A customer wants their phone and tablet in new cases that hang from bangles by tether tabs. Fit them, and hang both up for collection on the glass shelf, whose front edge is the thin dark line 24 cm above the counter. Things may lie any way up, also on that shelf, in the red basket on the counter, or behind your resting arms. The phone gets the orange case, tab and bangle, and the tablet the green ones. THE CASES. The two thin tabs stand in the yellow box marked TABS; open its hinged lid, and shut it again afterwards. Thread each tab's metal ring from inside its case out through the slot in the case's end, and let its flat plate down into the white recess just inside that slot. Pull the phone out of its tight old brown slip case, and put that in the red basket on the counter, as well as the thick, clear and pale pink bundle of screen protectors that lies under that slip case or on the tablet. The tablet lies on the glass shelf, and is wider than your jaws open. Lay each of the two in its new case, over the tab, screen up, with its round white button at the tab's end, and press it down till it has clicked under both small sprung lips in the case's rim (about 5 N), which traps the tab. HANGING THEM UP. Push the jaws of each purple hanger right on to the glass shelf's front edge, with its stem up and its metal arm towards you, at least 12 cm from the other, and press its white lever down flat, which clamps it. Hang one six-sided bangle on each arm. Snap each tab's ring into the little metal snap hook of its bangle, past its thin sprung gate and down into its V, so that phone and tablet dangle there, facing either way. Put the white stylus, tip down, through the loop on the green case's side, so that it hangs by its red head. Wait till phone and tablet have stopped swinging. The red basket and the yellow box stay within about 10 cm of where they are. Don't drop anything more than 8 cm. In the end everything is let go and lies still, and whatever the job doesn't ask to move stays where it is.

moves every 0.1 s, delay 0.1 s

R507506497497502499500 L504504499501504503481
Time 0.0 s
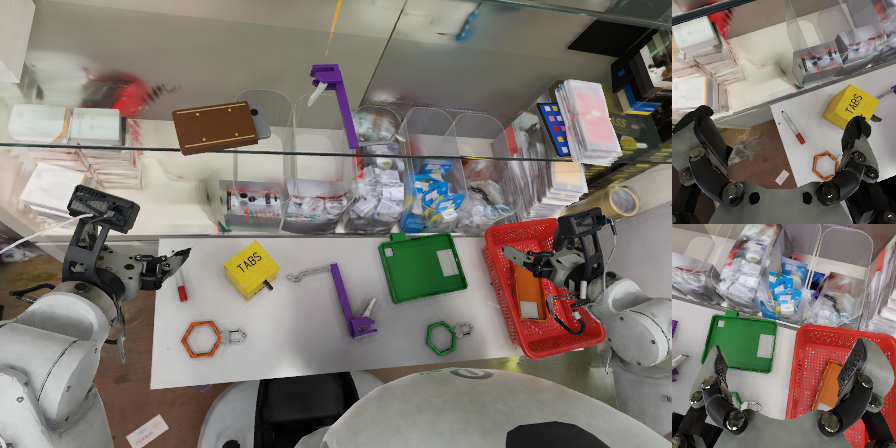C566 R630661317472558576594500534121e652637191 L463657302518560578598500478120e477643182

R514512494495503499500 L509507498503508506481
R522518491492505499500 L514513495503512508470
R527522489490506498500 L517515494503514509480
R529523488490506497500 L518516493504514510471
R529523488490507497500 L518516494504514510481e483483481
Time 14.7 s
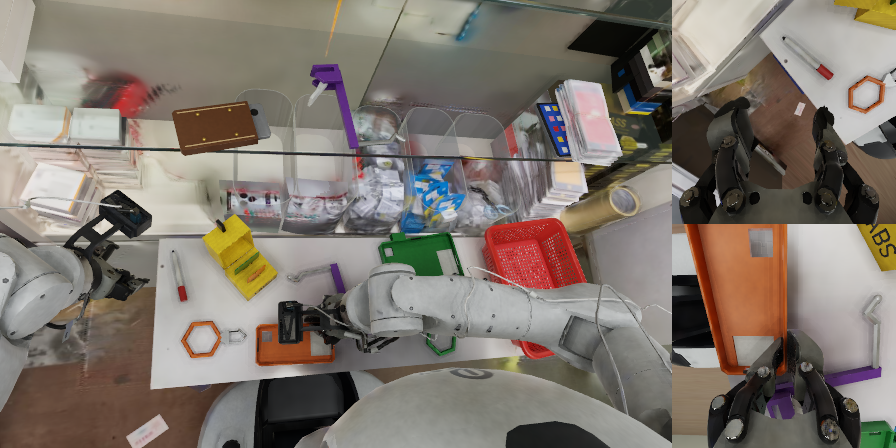C566 R534705277465593497493501600003e634636271 L452684294520593531584500445062e431613197

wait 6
R501502499
R501505500
R501507500
R501508500
R500507498
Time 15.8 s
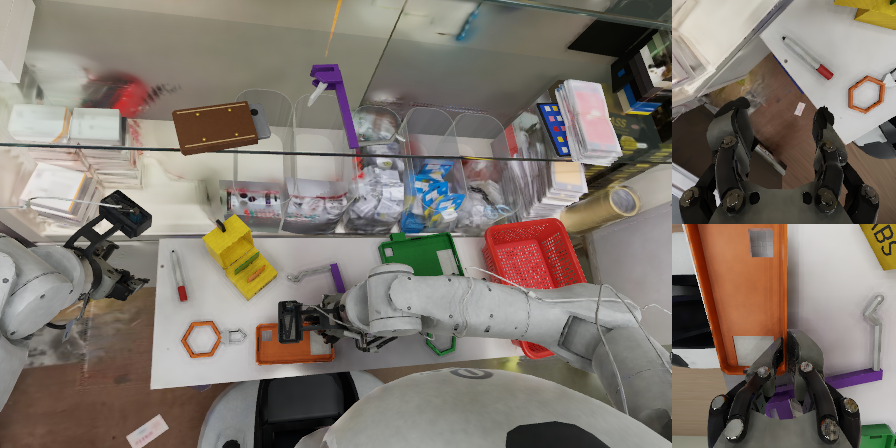C566 R534707278465593497493501600003e634636271 L452684294520593531584500445062e431613197

R501507498
R501507498
R501507499
R500507499
R500507498
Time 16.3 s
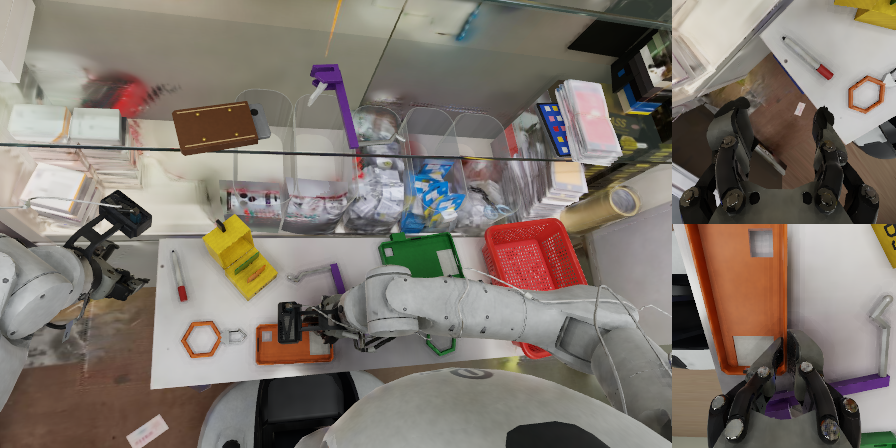C566 R534710278465593497493501600003e633637271 L452684294520593531584500445062e431613197

R500506497
R500500500
R500500500
hold
hold
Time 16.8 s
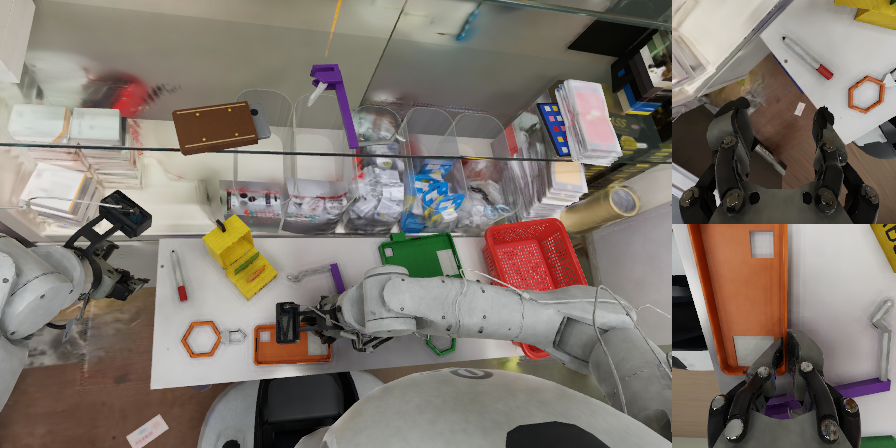C566 R533710278464593496493501600003e633637271 L452684294520593531584500445062e431613197

hold
hold
R501501501501500500514
R501501501501500500509
R501500500500500500505
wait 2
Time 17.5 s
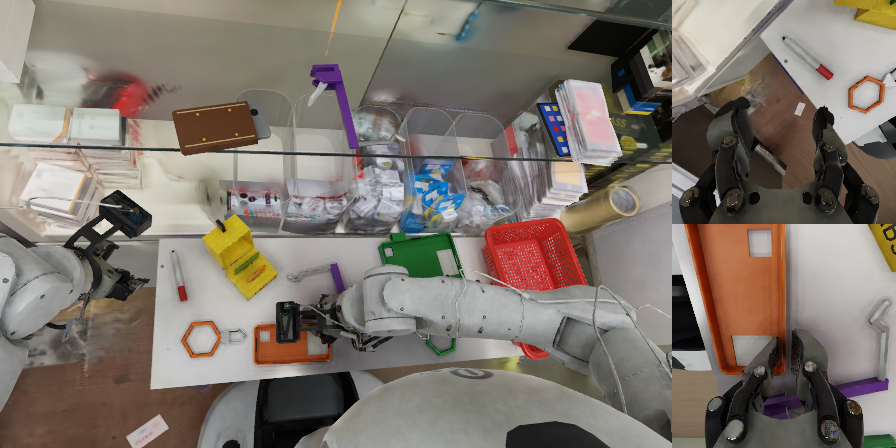C566 R534710278465593497493501600012e633637271 L452684294520593531584500445062e431613197

hold
R500500499500500501509
R500500499500500501509
R499493499500500500508
R499487498
R493477504499502500526
R488471510497504499525
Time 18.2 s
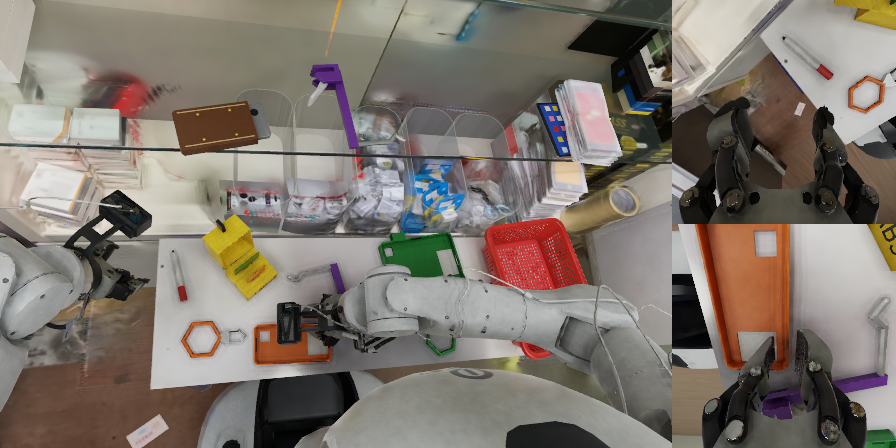C566 R534707278466594496494502600030e631636272 L452684294520593531584500445062e431613197

R479472517495506499540
R474477522494507498538
R475482523494508497527
R473483521496510497510
R471484520497512496500e465486514
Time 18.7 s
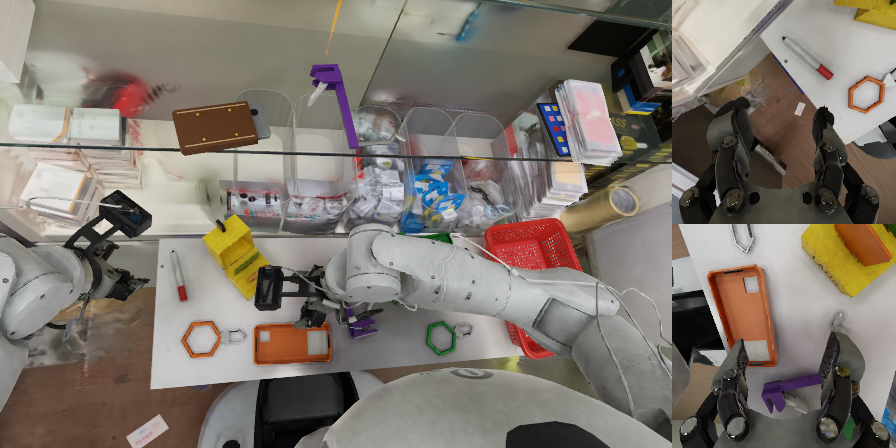C566 R524696287469595490507513599081e620633277 L452684294520593531584500445062e431613197

R473486515497510497500e469483514
R475487515501512497500
R474489513503516496500
R476490512505517498500
R480491514506518499500e481488505
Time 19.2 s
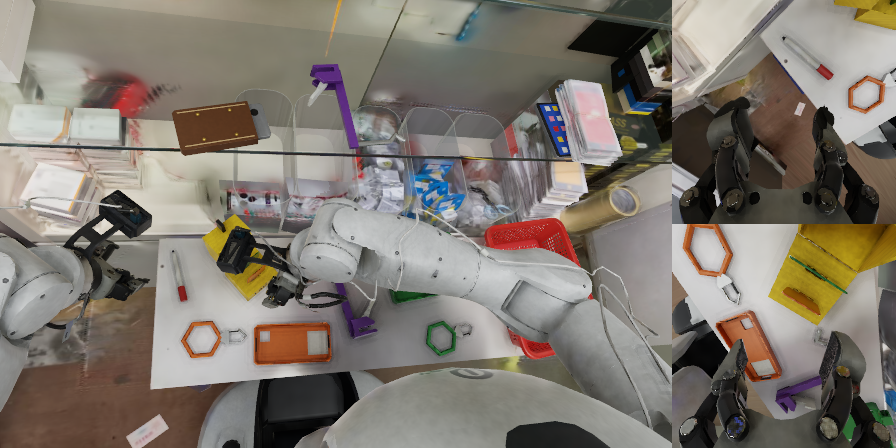C566 R511690295473596499534510594081e606629281 L452684294520593531584500445062e431613197

R484493514505518500500e484487506
R486493514506516500500
R492496508504510500500
R492497506503508500500
R493498508503510499500e489491503
